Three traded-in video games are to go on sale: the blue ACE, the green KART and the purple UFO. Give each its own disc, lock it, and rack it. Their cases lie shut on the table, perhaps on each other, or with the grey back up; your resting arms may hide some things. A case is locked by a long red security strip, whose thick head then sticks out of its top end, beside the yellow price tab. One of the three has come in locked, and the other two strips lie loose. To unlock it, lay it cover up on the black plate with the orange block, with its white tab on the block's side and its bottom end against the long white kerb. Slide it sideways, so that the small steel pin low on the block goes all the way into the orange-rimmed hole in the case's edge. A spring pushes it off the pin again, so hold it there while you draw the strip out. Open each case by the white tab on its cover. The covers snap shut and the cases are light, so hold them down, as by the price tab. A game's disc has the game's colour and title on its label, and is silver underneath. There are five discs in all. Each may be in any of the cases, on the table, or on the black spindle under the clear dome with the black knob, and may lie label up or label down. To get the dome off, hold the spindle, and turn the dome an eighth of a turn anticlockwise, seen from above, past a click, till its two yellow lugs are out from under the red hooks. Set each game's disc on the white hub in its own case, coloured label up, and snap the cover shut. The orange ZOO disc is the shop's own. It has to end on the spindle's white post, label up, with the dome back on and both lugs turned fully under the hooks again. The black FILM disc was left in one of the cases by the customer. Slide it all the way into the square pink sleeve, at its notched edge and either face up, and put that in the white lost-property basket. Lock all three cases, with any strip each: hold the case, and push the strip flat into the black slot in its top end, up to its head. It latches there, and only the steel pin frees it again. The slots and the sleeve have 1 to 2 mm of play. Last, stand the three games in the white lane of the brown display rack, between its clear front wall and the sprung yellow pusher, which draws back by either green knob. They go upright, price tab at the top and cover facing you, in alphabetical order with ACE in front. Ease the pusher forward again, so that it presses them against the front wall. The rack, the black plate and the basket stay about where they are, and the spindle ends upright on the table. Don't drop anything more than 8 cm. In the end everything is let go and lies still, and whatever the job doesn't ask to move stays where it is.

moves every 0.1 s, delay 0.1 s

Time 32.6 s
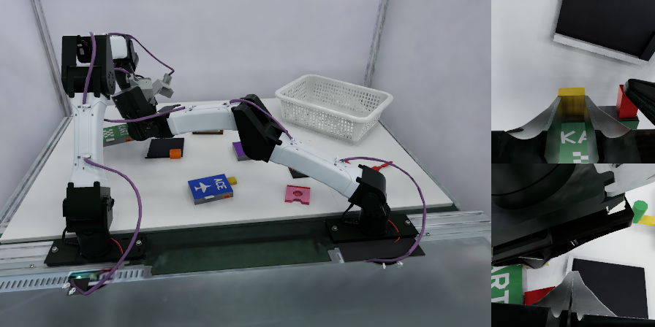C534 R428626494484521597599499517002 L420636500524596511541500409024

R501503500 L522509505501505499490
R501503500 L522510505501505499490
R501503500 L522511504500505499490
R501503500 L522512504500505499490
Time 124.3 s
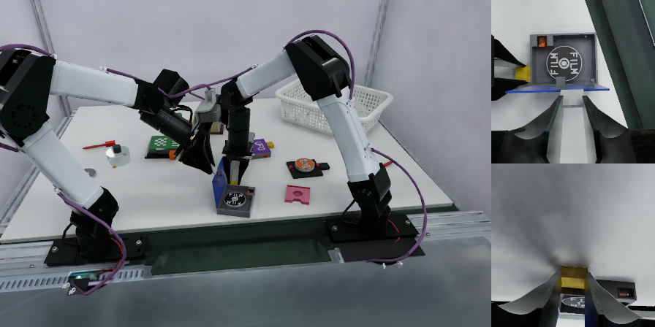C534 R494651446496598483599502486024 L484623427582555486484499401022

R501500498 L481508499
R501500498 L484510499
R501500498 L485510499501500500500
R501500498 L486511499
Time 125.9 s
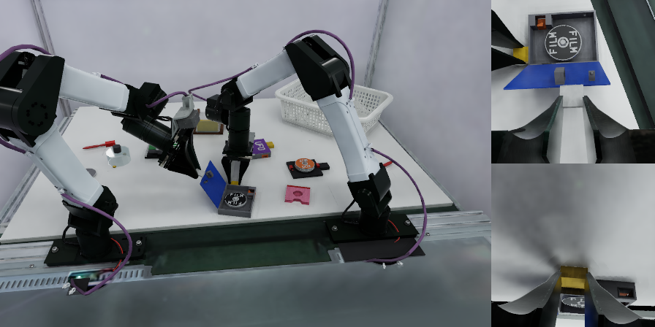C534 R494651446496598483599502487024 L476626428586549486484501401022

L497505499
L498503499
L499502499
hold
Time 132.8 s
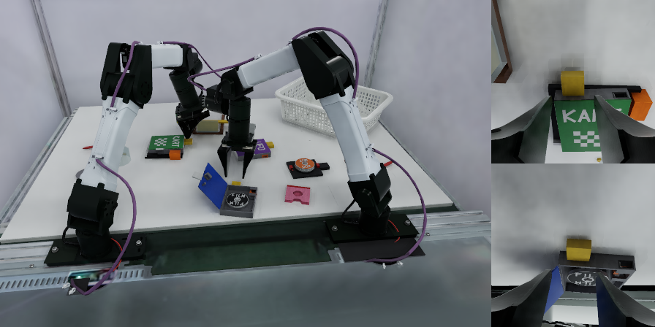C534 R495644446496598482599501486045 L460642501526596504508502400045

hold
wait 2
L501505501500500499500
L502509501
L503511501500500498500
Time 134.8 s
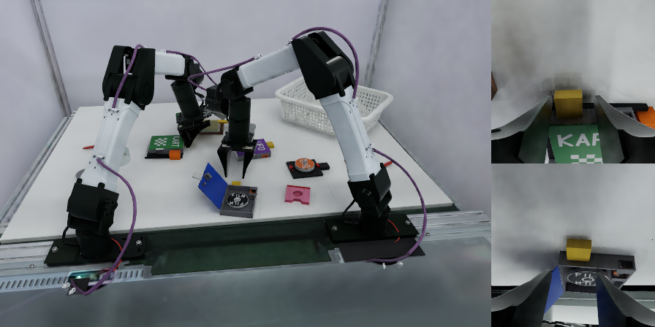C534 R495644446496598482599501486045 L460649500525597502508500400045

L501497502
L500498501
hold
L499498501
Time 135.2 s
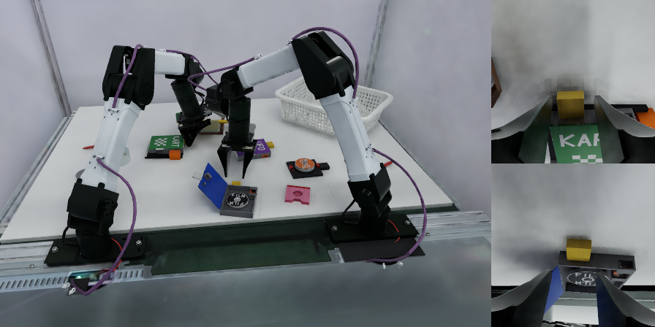C534 R495644446496598482599501486045 L461649501527596502508500400045

hold
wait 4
L500499499500500501460
L500499499500500500460
L499499500500500501468
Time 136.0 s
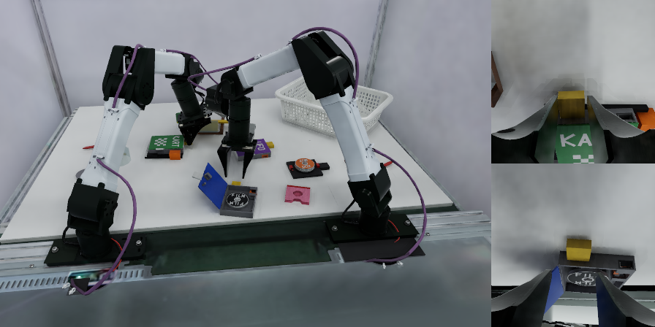C534 R495644446496598482599501486045 L461648501527596502508500400028

L498499500500499501477
L499499499500500501477
L499500499500500501477
L501500497500505501490
L503500496500510501490
L505500499500511501490
L507500502499511501490
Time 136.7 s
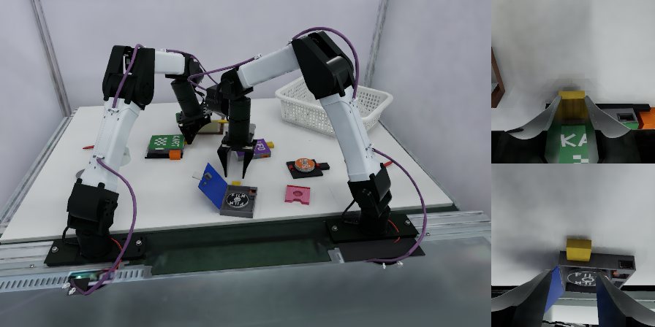C534 R495644446496598482599501486045 L461648501527596503505501400024

L508501504499509501490
L508507501497507501490
L509510496496505501490
L510509496496504501490
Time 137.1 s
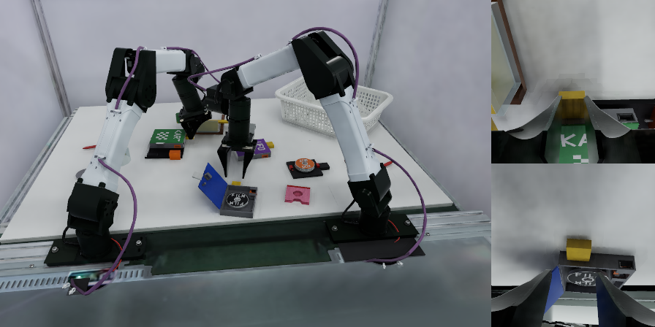C534 R495644446496598482599501486045 L462646505528596504500504400024

L511507497497503501490
L510506497497503501490
L508507495497503501490
L505508493497502501490
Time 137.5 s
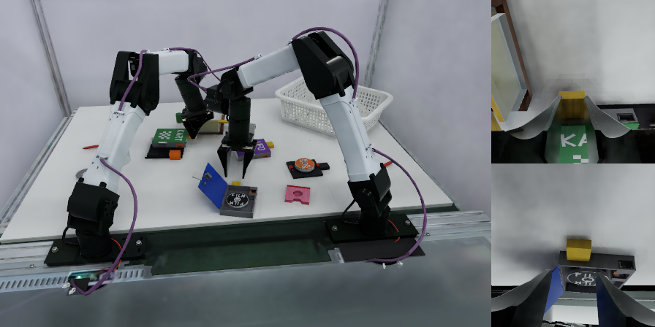C534 R495644446496598482599501486045 L464646506528596504499504400024

L504508492497502501490
L504508493497502501490
L504508492497502501490
L504508492497502501490
L502508494497502501490
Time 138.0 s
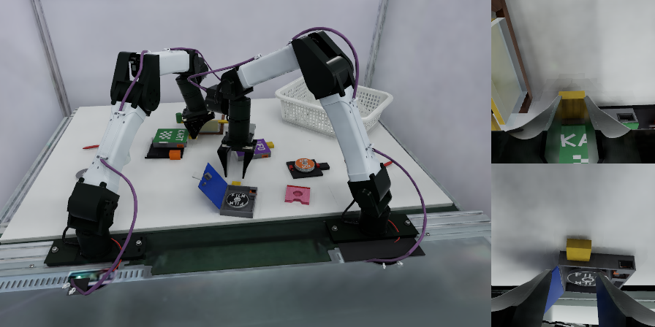C534 R495644446496598482599501486045 L464646506528596503498504400024

L500507495
L499504497
L499501499
hold
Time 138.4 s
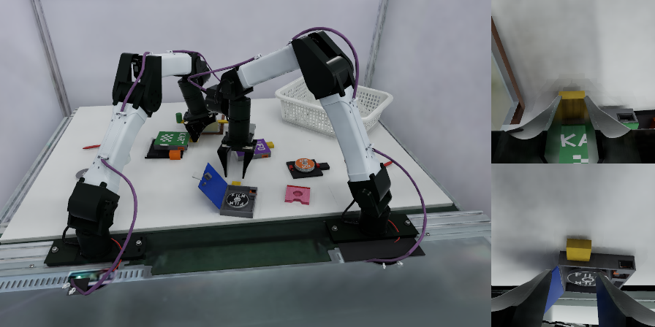C534 R495644446496598482599501486045 L465649504527596500497501400024

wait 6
R505495495500499500500 L498492498499500500490
R510489491500498499500 L497486494497500501490
R518482482500496499500 L497474493
R527474473500495499500 L498465495
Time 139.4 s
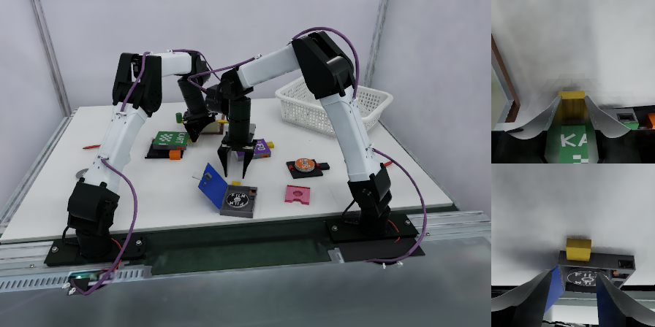C534 R495643446496598482599501486045 L465647503526596498496499400024

R533471465500493499500 L497462496501497500490
R536472463500493499500 L497463496503494500490
R528482473500494498500 L497473496502494500490
R524490478499495498500 L497471494504491500490
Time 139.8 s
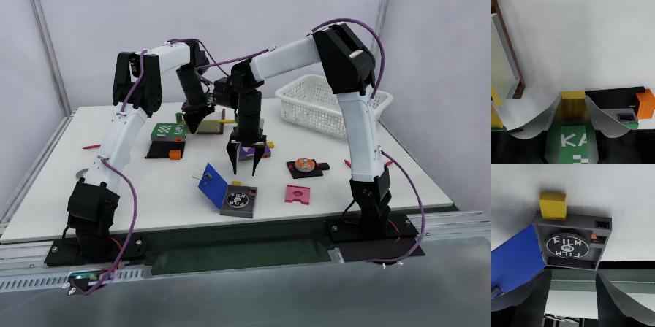C534 R502635437495598483599503490045 L464640502526597498497499400024

R520495483499495497500 L497466490506488499490
R519497484499495497500 L495466484507487500490
R517495485500495498500 L496465484509486499490
R514495488500496499500 L498471485510486499490
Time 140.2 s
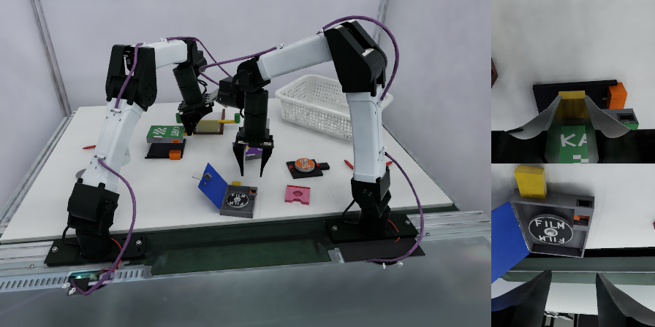C534 R506633433496598483600502493045 L462637495525597496506494400024

R514496490500497498500 L499478483509485500490
R512498493500497498500 L498485480509483500490
R511500493499497498500 L498487479509482500490
R510500494499497498500 L498488477510480499490
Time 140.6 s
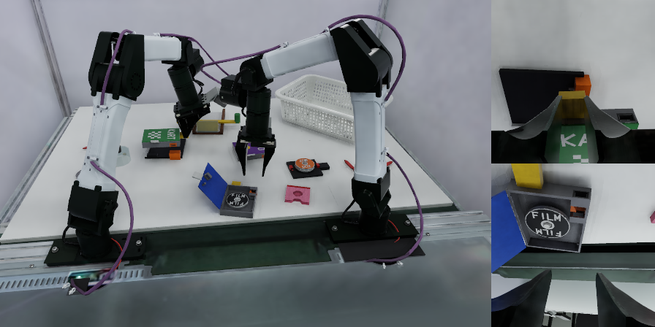C534 R507632432496598483600503493045 L460635484524597499517494402024

R510500494499497498500 L499488478510479499490
R509499494500498498500 L499492477510478498490
R509499494500498498500 L499496476510478498490
R508499495 L499501475510478498490
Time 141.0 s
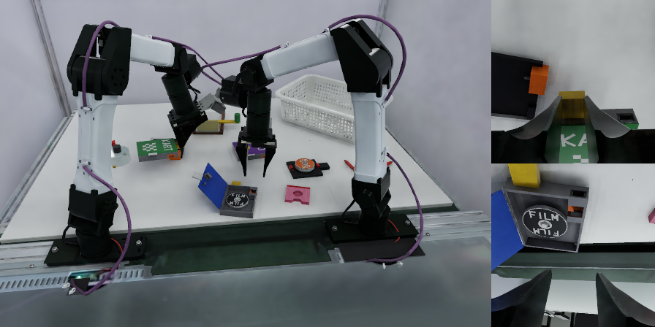C534 R507632431496598483600503494045 L458635472523597503533496406024

R505500497 L500504475510477497490
R503501499 L502499489511482497490
R502501500 L503504493511484497490
L504507497510486497490
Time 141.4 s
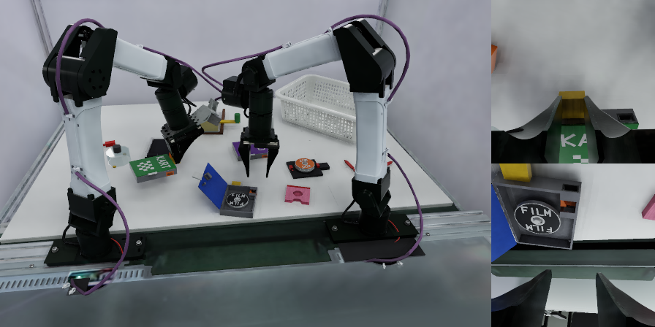C534 R509632430498598483600502496045 L457639459521597508548497412024

L503512492509487497490
L503505498508490498490
L504503505509493498490
L504503510509494498490
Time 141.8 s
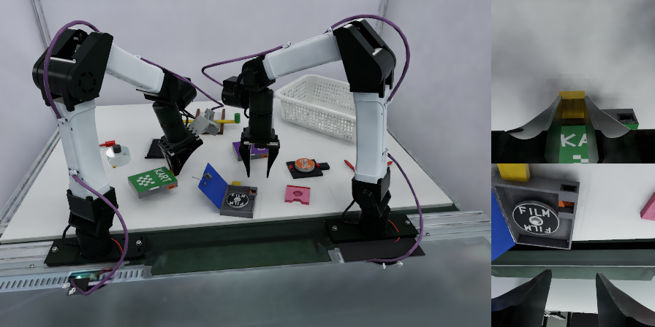C534 R509632430498598483600501496045 L456644453521597511555497417024

L503506508507496499490
L502506506506496499490
L503503508507497499490
L503503509506497499490
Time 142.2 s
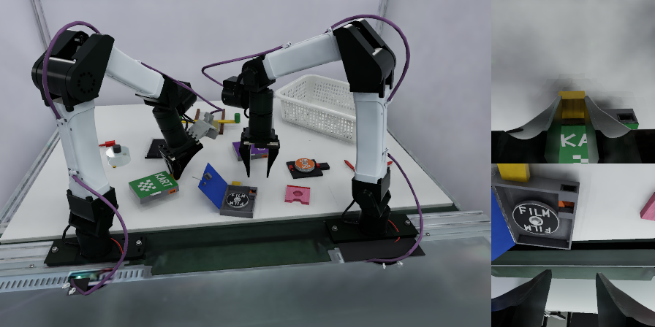C534 R509632430498598483600501496045 L456647452521597512557498418024

L503503509506497500490
L503504511506497500490
L502506509505498500490
L501506509505498500490
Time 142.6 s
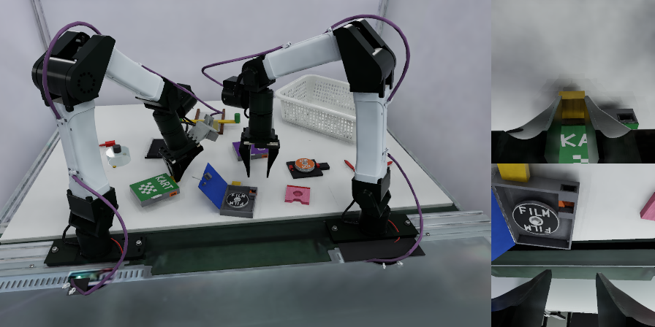C534 R509632430498598483600501496045 L456649452521597513558498418024

L501505508504498500490
L501503509504498500490
L501502509504498500490
L501501509504498500490
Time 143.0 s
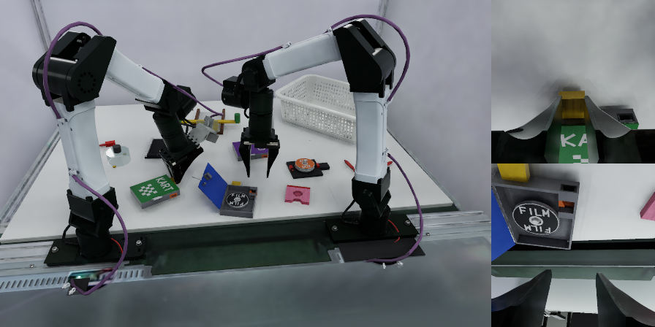C534 R509632430498598483600501496045 L456650452521597513558499418024

L501501508504498500490
L501501507503498500490
L500501505502498501490
L500501503
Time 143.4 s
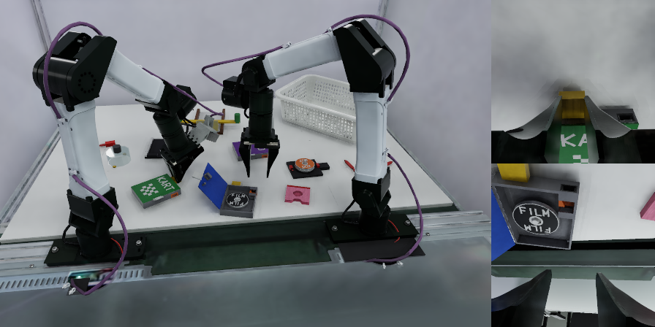C534 R509632430498598483600501496045 L457650453522596516558501419024

hold
hold
hold
hold
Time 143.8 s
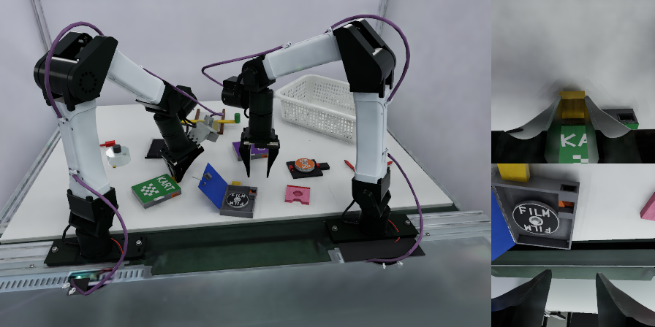C534 R509632430498598483600501496045 L457650454520596517559502420024

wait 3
L500499500500500500523
L500499500500500500523
L500499500500500500521
hold
hold
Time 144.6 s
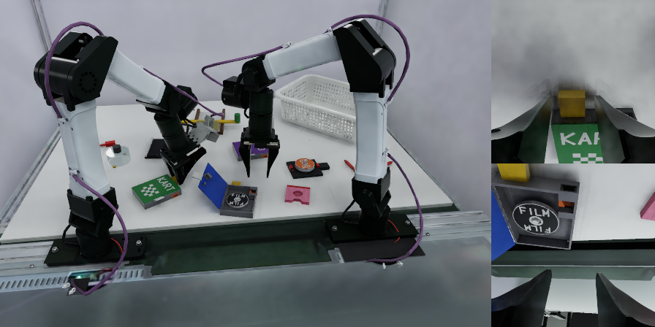C534 R509632430498598483600501496045 L457650454520596517559502419045

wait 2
R503489499498499500500 L498491495498500501500
R506477499496497500500 L496484491496500502500
R502463502495493504500 L496477491497496501500
R496452506496489510500 L498473495499492500500
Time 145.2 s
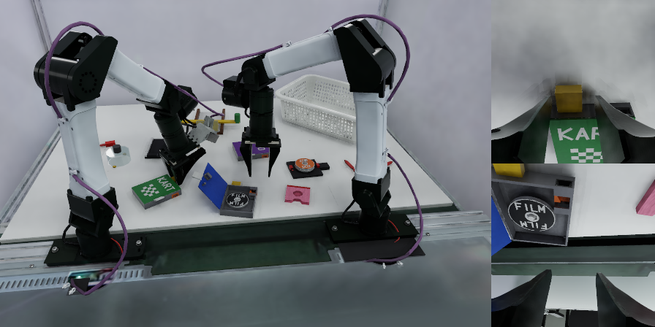C534 R510629430499598481600500497045 L456649452519597514559500420045

R495456507496488512500 L498474497500491500500
R493458508496486515500 L498478495499485501500
R491458509497483518500 L496481492498481501500
R487459512498481521500 L494484488498476502500
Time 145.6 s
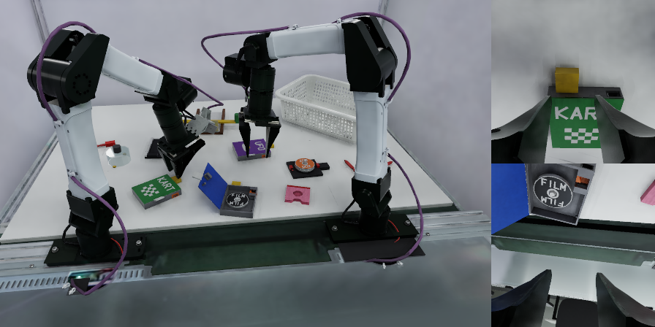C534 R508617434490597480599511507045 L456643451517597515567500425045

R484462513499480523500 L494483487498473502500
R484469512499479523500 L494484487499471502500
R484475512499478523500 L494486487499470502500
R482480512499478523500 L493488487500470502500
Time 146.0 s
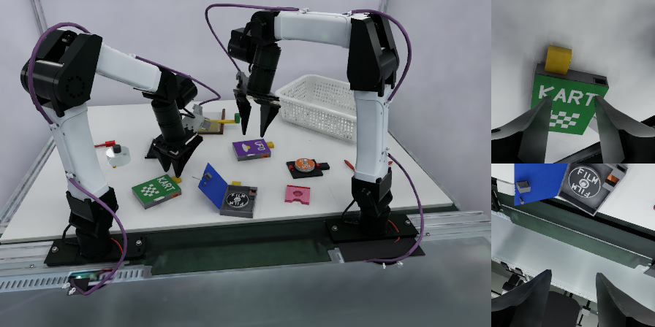C534 R505605438474594479592531524045 L455640447512598516582499443045

R481482513500478523500 L493490486500470502500
R480484512502478524500 L492492485501470502500
R479484512503478525500 L491495483500470503500
R478485513504478526500 L489497481500469503500
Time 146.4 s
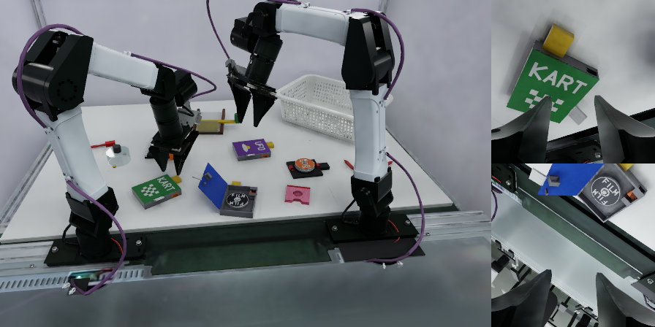C534 R501600441461588474579546540045 L454637444506598519594500467045

R476486515506478527500 L488498481501468504500
R474488517507478528500 L487499481502468503500
R473489517508478529500 L487499481503468503500
R472490517509479529500 L487500482503469503500
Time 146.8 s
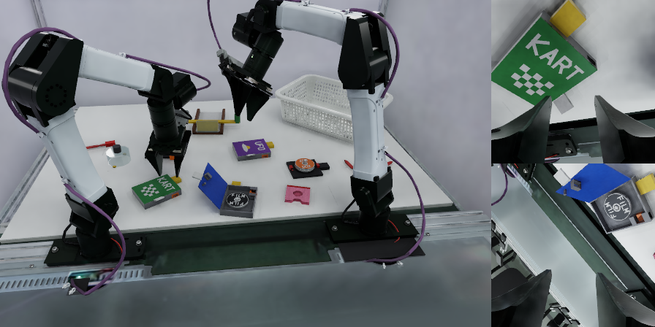C534 R498597444450581469560558555045 L452636439499598520600502494045

R472490518510479530500 L488501482504469503500
R471491517511480530500 L487502483504469503500
R471491518512480531500 L486503483505469503500
R470493518512481531500 L486503484506469503500
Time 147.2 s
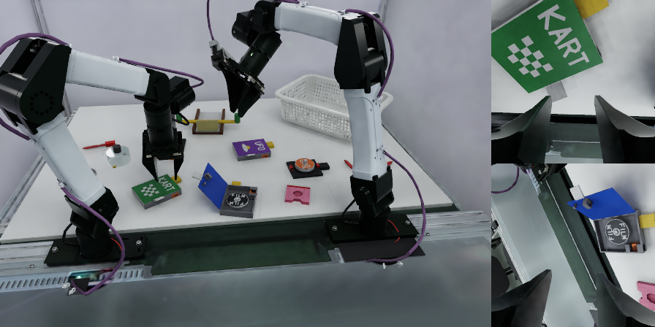C534 R493596447440572465536563568045 L451636434493597523598502522045

R470495518513481531500 L486504484507470503500
R470498517513481530500 L487506486507473503500
R470500516513481530500 L487507487506475503500
R470503514513482530500 L488509491506480503500
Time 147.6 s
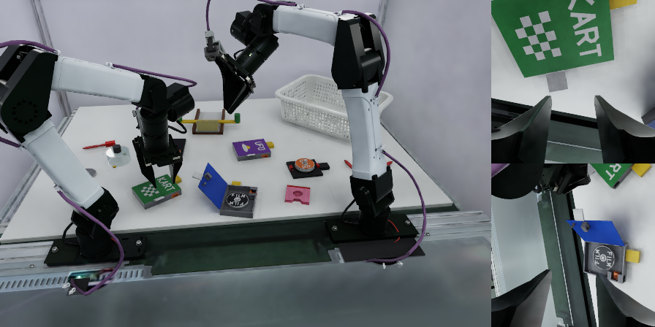C534 R487595450431562462511560579045 L450637430487596525589500545045

R470506513513482530500 L489510493505484503500
R470509511513482530500 L489509494504490503500
R468511510514482530500 L490507496503494503500
R467514508514482530500 L491505498502496503500
